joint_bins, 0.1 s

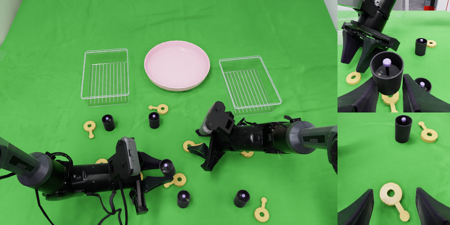R joints 15 121 -57 -82 -37 38, 384 -71 37, 29 71 -64, 93 -37 1, 50. L joints -26 117 -33 49 -64 -6, 273 -4 90, 30 -90 -31, -95 -29 -8, 27. Camera 9 -25 688, 57 4 -82, 6 -100 0

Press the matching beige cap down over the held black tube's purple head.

130 130 127 132 129 125 128 128 128 128 128 128 128 34
